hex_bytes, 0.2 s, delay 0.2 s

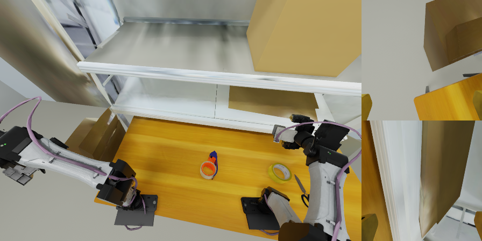R 487 522 369, 13 49 86, 6 -87 49, 93. L -502 466 197, -51 83 22, 44 3 90, 94. Camera 800, -2 78 63, 100 2 0

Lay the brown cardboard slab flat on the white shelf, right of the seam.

done
